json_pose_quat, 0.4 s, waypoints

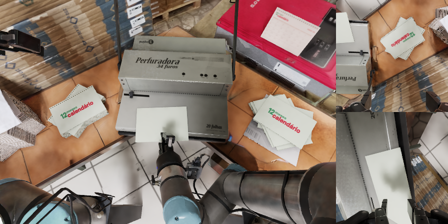R 273 56 103, 74 24 -63, -67 16 -72, 36. L 372 371 421, 45 3 -89, -3 100 2, 87. Camera 76 -3 768, 42 7 -91, 7 -100 -4
{"right": {"position": [0.273, 0.056, 0.103], "rotation": [0.389, -0.620, 0.657, -0.183], "gripper": 0.036}, "left": {"position": [0.372, 0.371, 0.421], "rotation": [0.233, -0.010, 0.972, 0.012], "gripper": 0.087}}

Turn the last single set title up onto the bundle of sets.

{"right": {"position": [0.250, 0.072, 0.060], "rotation": [0.417, -0.720, 0.479, -0.281]}}
